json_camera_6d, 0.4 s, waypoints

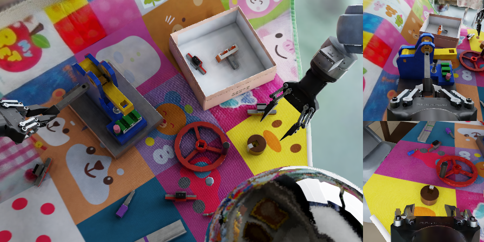R 211 18 1151, -51 69 52, -67 -69 27, 61. L -269 -16 1018, 52 -16 84, 67 68 -29, 20. Camera 1113, 0 -39 -92
{"right": {"position": [0.211, 0.018, 1.151], "rotation": [-0.542, 0.208, -0.814, -0.669, -0.694, 0.268], "gripper": 0.061}, "left": {"position": [-0.269, -0.016, 1.018], "rotation": [0.522, -0.714, -0.467, 0.674, 0.680, -0.288], "gripper": 0.020}}

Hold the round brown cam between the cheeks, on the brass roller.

{"right": {"position": [0.178, 0.054, 1.169], "rotation": [-0.551, 0.144, -0.822, -0.636, -0.711, 0.301], "gripper": 0.062}, "left": {"position": [-0.269, -0.016, 1.018], "rotation": [0.522, -0.713, -0.468, 0.673, 0.681, -0.287], "gripper": 0.000}}
